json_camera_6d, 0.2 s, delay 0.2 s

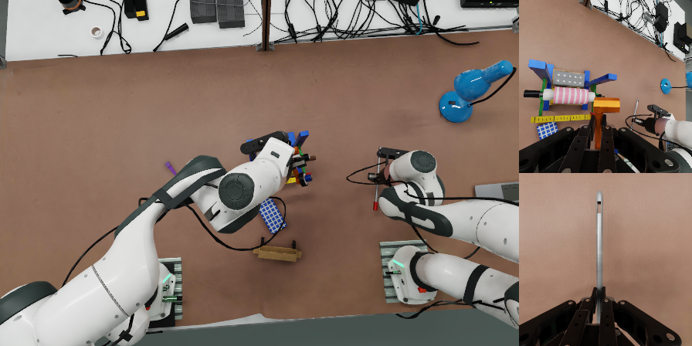R 483 35 1142, 6 19 98, 99 13 -8, 10. L 93 -30 830, 39 -20 90, 87 -25 -43, 14. Camera 1203, 0 -14 -99
{"right": {"position": [0.483, 0.035, 1.142], "rotation": [0.146, -0.973, 0.179, 0.988, 0.133, -0.083], "gripper": 0.010}, "left": {"position": [0.093, -0.030, 0.830], "rotation": [-0.309, -0.948, -0.078, 0.869, -0.248, -0.427], "gripper": 0.014}}

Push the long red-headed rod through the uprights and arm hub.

{"right": {"position": [0.505, -0.030, 1.128], "rotation": [-0.286, -0.942, 0.176, 0.908, -0.326, -0.265], "gripper": 0.000}, "left": {"position": [0.156, -0.041, 0.891], "rotation": [-0.193, -0.977, -0.089, 0.901, -0.141, -0.410], "gripper": 0.000}}
